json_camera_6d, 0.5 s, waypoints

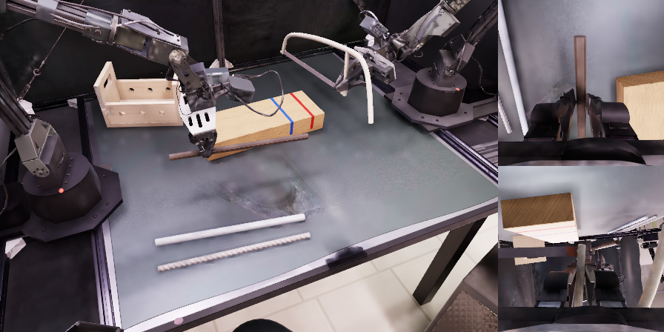R 220 -196 901, -85 52 -8, 39 53 -75, 4. L -89 -34 763, 12 70 70, -24 -66 71, 12. Camera 596, -1 -73 -68
{"right": {"position": [0.220, -0.196, 0.901], "rotation": [0.344, 0.670, 0.658, 0.393, 0.534, -0.748], "gripper": 0.004}, "left": {"position": [-0.089, -0.034, 0.763], "rotation": [-0.962, 0.256, -0.092, -0.244, -0.662, 0.708], "gripper": 0.012}}

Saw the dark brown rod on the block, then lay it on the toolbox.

{"right": {"position": [0.220, -0.196, 0.901], "rotation": [0.344, 0.668, 0.660, 0.394, 0.536, -0.747], "gripper": 0.000}, "left": {"position": [-0.045, -0.136, 0.866], "rotation": [-0.912, 0.368, -0.180, -0.386, -0.625, 0.679], "gripper": 0.000}}
